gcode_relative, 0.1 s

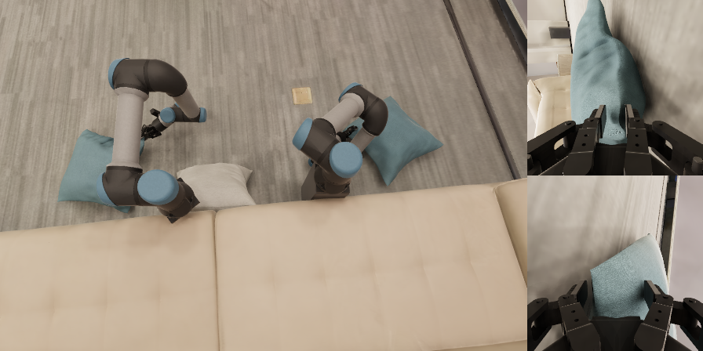R 344 -605 78, 41 -82 -40, 18 -36 92, 62. L 475 580 108, -32 88 -36, 8 -35 -93, 22. Camera -294 10 1534, 30 -5 -95, -15 -99 0

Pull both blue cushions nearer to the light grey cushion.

T1 G91 G1 X2.2 Y5.1 Z0.0 A0.0 B0.0 C0.0 S30.4
T2 G91 G1 X2.4 Y-4.8 Z-0.3 A0.0 B0.0 C0.0 S0.0
